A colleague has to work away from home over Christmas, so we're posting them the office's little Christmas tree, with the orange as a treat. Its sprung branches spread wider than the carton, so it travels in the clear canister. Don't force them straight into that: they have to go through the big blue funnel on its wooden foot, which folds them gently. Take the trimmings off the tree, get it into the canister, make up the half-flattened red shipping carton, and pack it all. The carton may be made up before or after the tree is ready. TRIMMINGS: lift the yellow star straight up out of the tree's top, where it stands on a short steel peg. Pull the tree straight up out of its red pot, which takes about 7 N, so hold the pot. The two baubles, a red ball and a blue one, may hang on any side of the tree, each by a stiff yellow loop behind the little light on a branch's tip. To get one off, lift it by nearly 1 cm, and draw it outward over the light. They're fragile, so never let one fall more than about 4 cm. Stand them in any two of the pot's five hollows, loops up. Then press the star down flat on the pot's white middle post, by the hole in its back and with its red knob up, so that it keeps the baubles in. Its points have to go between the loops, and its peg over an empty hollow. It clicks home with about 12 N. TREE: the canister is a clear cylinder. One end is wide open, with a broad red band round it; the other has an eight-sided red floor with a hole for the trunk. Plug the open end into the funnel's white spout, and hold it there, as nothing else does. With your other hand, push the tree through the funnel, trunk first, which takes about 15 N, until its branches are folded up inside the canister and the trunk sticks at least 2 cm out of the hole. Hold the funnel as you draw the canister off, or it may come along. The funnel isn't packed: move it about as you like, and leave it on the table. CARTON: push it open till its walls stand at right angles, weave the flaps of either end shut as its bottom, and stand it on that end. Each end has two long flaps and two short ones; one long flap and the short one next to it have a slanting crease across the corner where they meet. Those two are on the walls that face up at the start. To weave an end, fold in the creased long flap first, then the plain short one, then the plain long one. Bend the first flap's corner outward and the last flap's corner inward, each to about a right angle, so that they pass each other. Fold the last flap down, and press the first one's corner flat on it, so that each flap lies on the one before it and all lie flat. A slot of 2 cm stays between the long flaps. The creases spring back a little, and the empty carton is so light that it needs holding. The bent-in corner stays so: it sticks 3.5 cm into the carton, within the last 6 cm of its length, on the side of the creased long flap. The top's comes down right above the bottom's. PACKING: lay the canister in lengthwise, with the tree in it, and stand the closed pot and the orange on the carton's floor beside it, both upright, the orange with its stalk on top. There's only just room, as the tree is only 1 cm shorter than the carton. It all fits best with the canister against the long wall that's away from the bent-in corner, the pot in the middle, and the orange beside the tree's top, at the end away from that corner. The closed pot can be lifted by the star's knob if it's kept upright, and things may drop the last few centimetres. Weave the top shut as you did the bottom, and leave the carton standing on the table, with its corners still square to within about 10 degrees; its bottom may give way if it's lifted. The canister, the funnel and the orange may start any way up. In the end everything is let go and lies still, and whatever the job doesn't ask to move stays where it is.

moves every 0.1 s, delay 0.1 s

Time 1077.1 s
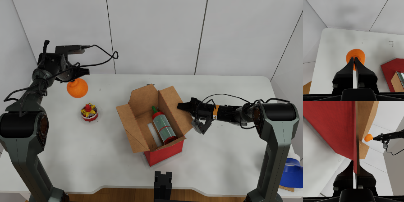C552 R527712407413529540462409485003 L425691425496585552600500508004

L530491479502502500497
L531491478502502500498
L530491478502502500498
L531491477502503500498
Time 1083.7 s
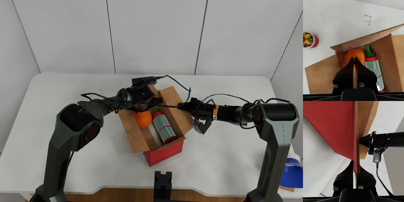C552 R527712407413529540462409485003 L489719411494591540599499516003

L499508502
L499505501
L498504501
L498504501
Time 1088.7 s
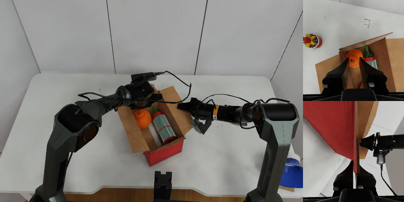C552 R527712407413529540462409485003 L489712411493591540599500517028

L469472495496511500508
L465484499496511501505
L461496502496511501500
L460504504496512501500
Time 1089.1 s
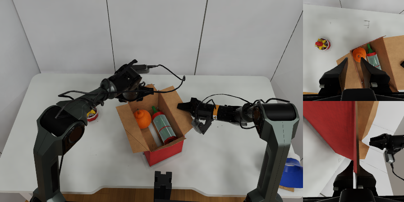C552 R527712407413529540462409485003 L480702409497593537600500507036

L460507507497513501500
L474505506498510500500
L474504507499509500500
L471504507499510500500
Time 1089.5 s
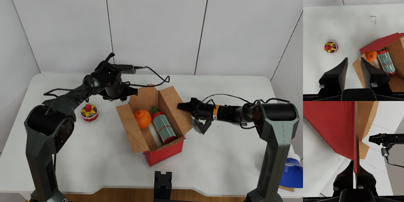C552 R527712407413529540462409485003 L467704411500595532600501495036

L465506508498512500500
L474504506499509500500
L474505506499509500500
L470506507498510500500
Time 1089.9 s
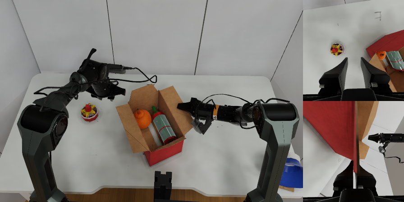C552 R527712407413529540462409485003 L457706414503596529599501485036

L467507508498511501500
L463513509497511501500
L465517510496510501500
L470520509496510501500
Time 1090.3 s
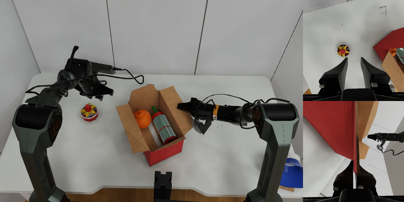C552 R527712407413529540462409485003 L445708416506597525597501475036

L476520507497508501500
L485515504498506501500
L489513504499504500500
L492512505499503500500
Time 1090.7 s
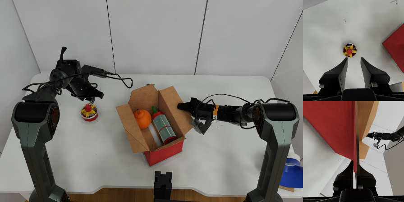C552 R527712407413529540462409485003 L437714418506598521594501467036

L492512506
L492511507500502500500
L495507506
L497506506
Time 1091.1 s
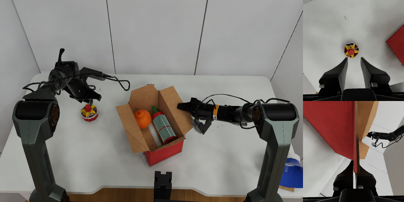C552 R527712407413529540462409485003 L434718418507598518594500465036

L497506506501501500500
L496507506
L496507505501502500500
L496507505
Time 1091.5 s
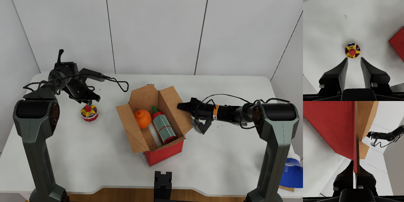C552 R527712407413529540462409485003 L433720419507598517593500463036

L498505505
L500503504
L501502503
L501501503
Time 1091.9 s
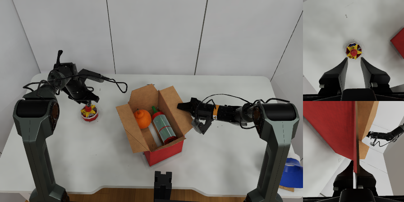C552 R527712407413529540462409485003 L432721419507598517593500462036

L500501503
L501501503
L501501503
L501501503
L501501503
L501501503
L500501502
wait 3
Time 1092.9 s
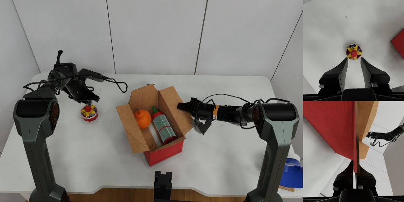C552 R527712407413529540462409485003 L432721420507598519593500462036

hold
L501507502499500500494
L502513503499500500494
L501511503
L501510504
L501510504
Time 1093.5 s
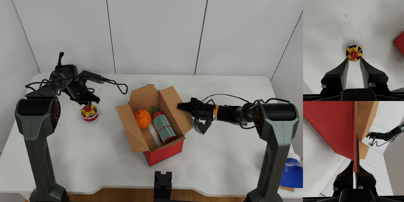C552 R527712407413529540462409485003 L432725420507598517593500462031

L501510503
L501507502
L501507501
L501508501
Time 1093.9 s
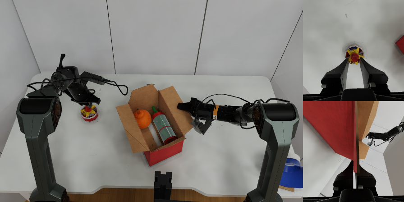C552 R527712407413529540462409485003 L432728422507598518593500463031

L501508500
L501508500
L501508500
L501507499
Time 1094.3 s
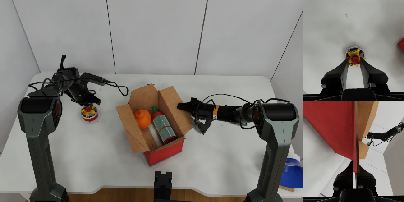C552 R527712407413529540462409485003 L432729422507598518593500463031

L501504498
L501502498500500500469
L501502497500500500469
L501502497499500500484
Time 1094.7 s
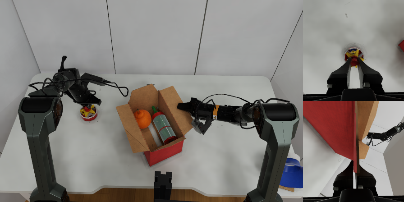C552 R527712407413529540462409485003 L432731423507598519593500463016

L501502497499500500485
L501502497499500500485
L501502497
L501502497
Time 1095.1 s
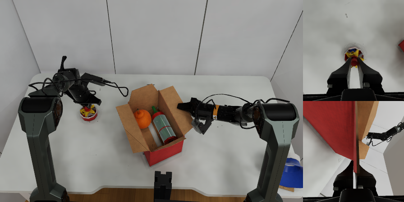C552 R527712407413529540462409485003 L432731423507598519593500463016

L501502497
L500502497
L501502497
L501502497
L501502497
L500502497
L501502497
L501502498
L501502498
L500502497
L500502497
L501502497
L501502498
L500502498
L500502497
L500496497
L501491497
L501487497
L501483497
L503476498500502500490
L504470500502502500490
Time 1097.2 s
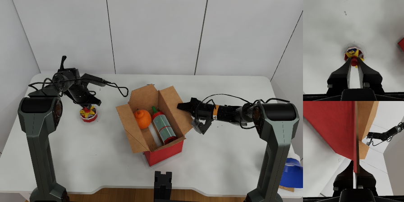C552 R527712407413529540462409485003 L432730421507598516593499463016

L508462501504504500490
L511457501505505500490
L512458499505505500490
L512460498505505500490
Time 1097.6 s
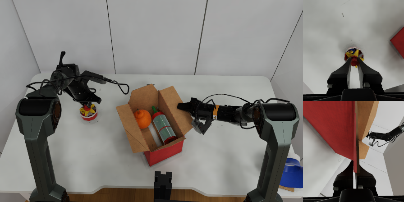C552 R527712407413529540462409485003 L435723419508598516592499460016

L508470500504504500490
L504478503503502500490
L502484504503501500490
L501486505503501500490
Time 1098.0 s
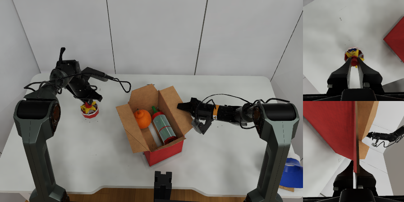C552 R527712407413529540462409485003 L437717418509598516590499457016

L501486505503501500490
L501486505503501500490
L501486505503501500490
L501486505503501500490
L501487505503501499490
L501489504503500499490
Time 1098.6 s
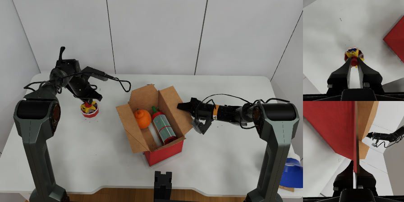C552 R527712407413529540462409485003 L437717418509598516590499457016

L501490503
L500490503
L500490503
L500491503
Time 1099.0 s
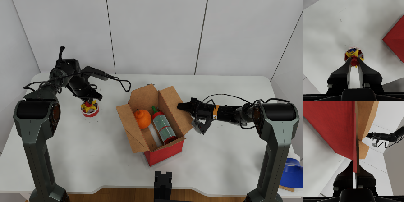C552 R527712407413529540462409485003 L437716418509598517590499456016

L500492503
L500494503
L500494503
L500494503
L500494503
L500494503
L500495502
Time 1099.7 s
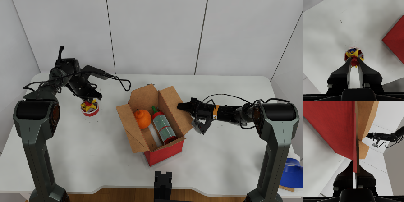C552 R527712407413529540462409485003 L437715419509598518590499456016

L500496501
L500498500
hold
hold
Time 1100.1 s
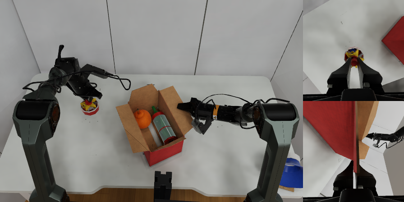C552 R527712407413529540462409485003 L437714419509598519590500456016

L508493488501503500490
L516487477501505500490
L519487473501505499490
L522488471501506499490
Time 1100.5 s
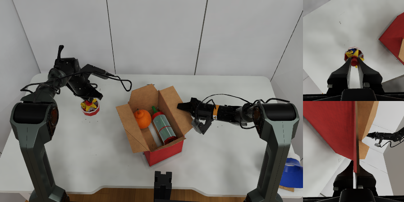C552 R527712407413529540462409485003 L438712416510598520589500455016

L522488469501506499490
L520489472501506499490
L521488472502506499490
L522488470502506499490
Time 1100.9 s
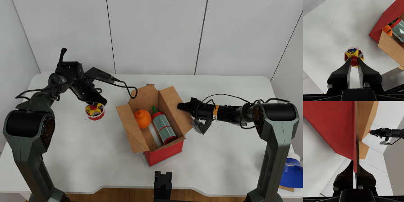C552 R527712407413529540462409485003 L445706407512597520586500449016

L521490472501505499490
L521489471501505499490
L522488469501505498490
L520490470500504499490
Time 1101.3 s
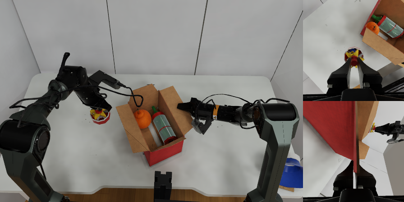C552 R527712407413529540462409485003 L453699397515596523582501442016

L520489469500505499490
L521489467500505499490
L518490470500504499490
L523491473499506500490
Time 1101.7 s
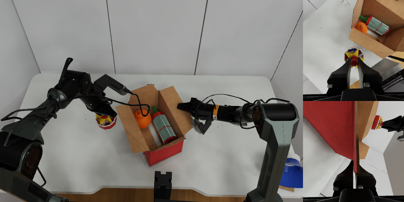C552 R527712407413529540462409485003 L460693387519595524578500437016

L528491476499507500490
L525494482500507500490
L529494494501508500490
L534495505501510501490
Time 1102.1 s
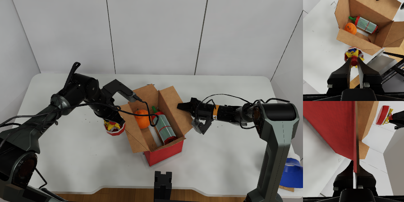C552 R527712407413529540462409485003 L469690379522595522572499431016

L528498508501508501490
L529503511500508502490
L532504513500510502490
L527504512500508502490
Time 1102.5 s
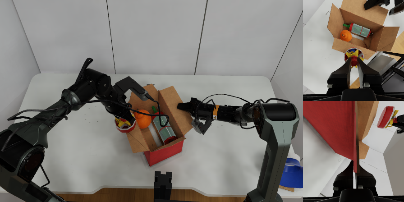C552 R527712407413529540462409485003 L480688382525595521565499424016

L529505513500510502490
L533505514500511502490
L527505511500509501490
L525511509499509502490
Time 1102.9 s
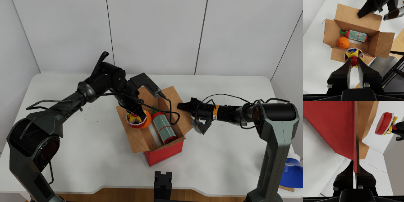C552 R527712407413529540462409485003 L489688386526595519557500418016

L524517508498509503490
L521524507498509504490
L517529505497508504490
L512531504497506505490
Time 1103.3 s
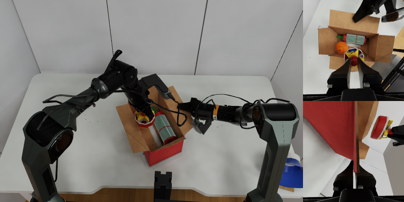C552 R527712407413529540462409485003 L496693389525596515550500413016

L510529504498505504490
L508521504499504503490
L507518504500503502490
L505519504500503502490
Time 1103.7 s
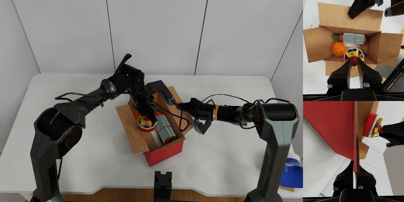C552 R527712407413529540462409484003 L498700389522597510546499411016

L504521504500503503490
L503522503499503503490
L502516502500502503490
L502513502500502503490
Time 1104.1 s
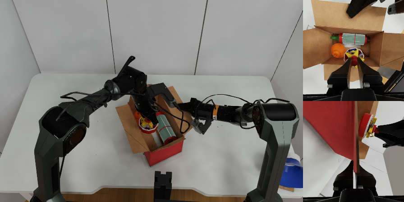C552 R527712407413529540462409484003 L500704390521597509544499410016

L502513502500502502490
L502514502500502502490
L502514503501502503490
L502512503501502502490
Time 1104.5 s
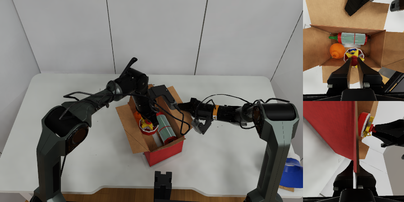C552 R527712407413529540462409484003 L500706390520598507543498410016

L502510502
L501507502
L501507502
L501507502
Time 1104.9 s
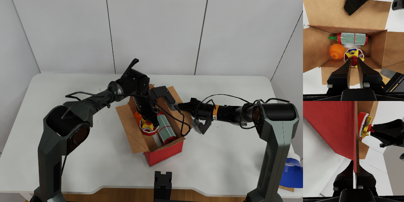C552 R527712407413529540462409484003 L501707390519598507542499409016

L501506502
L500507502
L500507501
L500507502
L501506502
L500507501
L500507501
L500506501
L500507501
L500507501
L500507501
L500513502
L500520502500502502490
L500526501500502503490
L499528500500502503490
L499528500500502502490
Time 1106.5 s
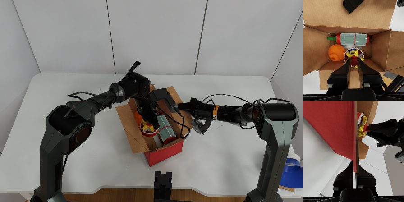C552 R527712407413529540462409485003 L501712390518598507541499409016

L499527501
L500524501500502502490
L500522500499501503490
L500521500499501503490
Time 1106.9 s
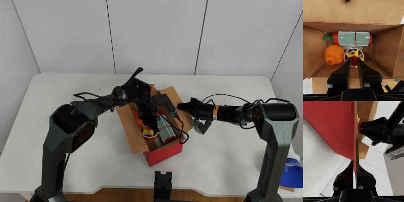C552 R527712407413529540462409485003 L501718390518598507540500408016

L499520500499501503490
L499515500
L499514499
L498514499
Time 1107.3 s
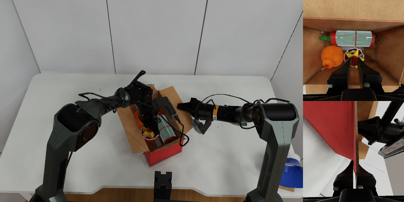C552 R527712407413529540462409485003 L501723391516599506540499408016

L498514499
L498514499
L498513499
L498513499
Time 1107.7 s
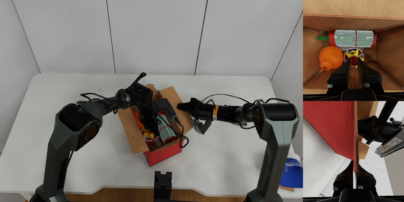C552 R527712407413529540462409485003 L501726391516599506540499408016

L498513499
L498511498
L498509498
L498507498
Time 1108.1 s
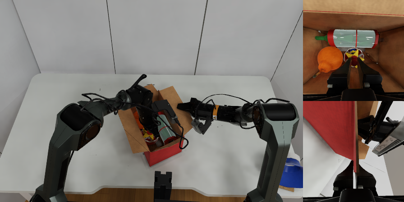C552 R527712407413529540462409485003 L501727391516599506540499408016

L498507498
L498507498
L498505499
L499504499
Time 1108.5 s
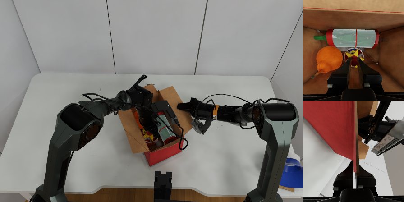C552 R527712407413529540462409485003 L501728391516599506540499408016

L499504499
L499504499
L498504499
L498503499
L498503499
L499503499
L499503499
L498503499
L498503499
L499503499500500502515
L498503499500500502515
L498503499500500501511
L498503500
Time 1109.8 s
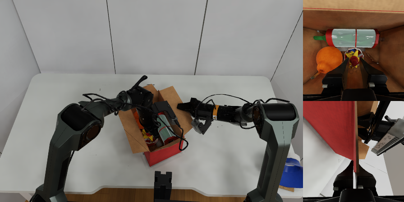C552 R527712407413529540462409485003 L501728390515599506539500408029

L498503500
L498503499
L498503499
L498503499
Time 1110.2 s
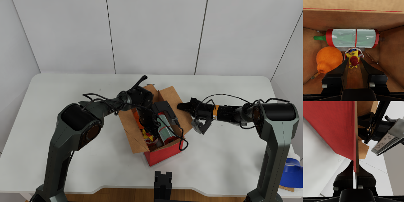C552 R527712407413529540462409485003 L501728391515599506539500408029

L498503499
L498503499
L498503499
L498503499
L498503499
L498503499
L498503499
L499503499
L499502500
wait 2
L499494500
L499486500
L500475498500499499471
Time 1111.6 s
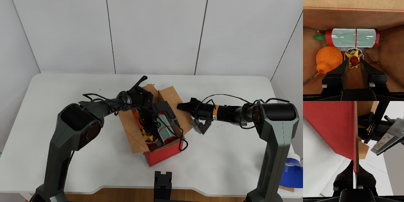C552 R527712407413529540462409485003 L501729391515599507539500408029

L502464497501498498471
L504455494502497495485
L507449491503496493500
L509451478503496492500
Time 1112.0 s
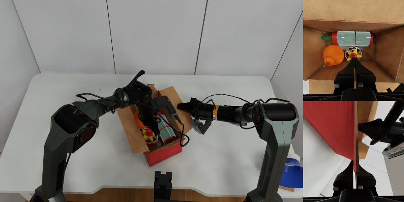C552 R527712407413529540462409485003 L501718390517598509541501409000

L511455465502495491500
L510467455501495493500
L508477454500496494500
L508482457501496494500
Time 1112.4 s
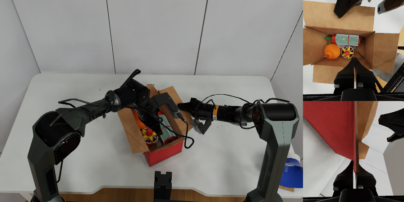C552 R527712407413529540462409485003 L504705379524596513545501411000

L507483459502496495500
L507482460502496495500
L506483462502497495500
L506485463502497495500
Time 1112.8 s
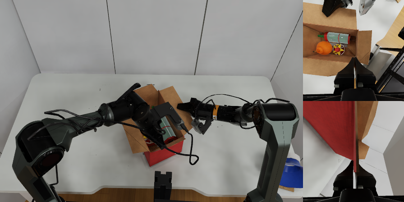C552 R527712407413529539462409485003 L506699365528595516548500412000

L507488462502497495500
L506499470502497496500
L506509478501497497500
L505518487501497498500
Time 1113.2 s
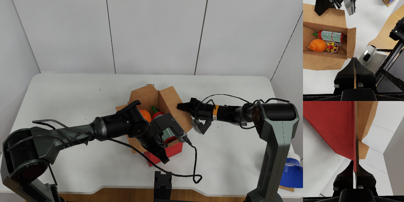C552 R527712407413529539462409485003 L508697353532593518551500414000

L504521492
L504520495
L504519496
L502512504
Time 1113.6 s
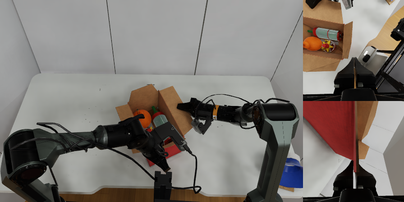C552 R527712407413529539462409485003 L509703350533592520553500415000

L500504512
L498499516
L498497517
L499493514
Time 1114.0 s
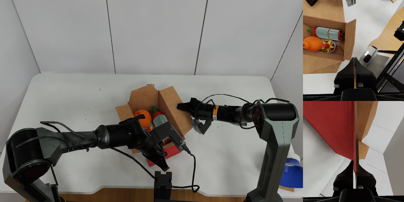C552 R527712407413529539462409485003 L508706353532592521553501415000

L499491512
L498491511
L499492512
L501496513
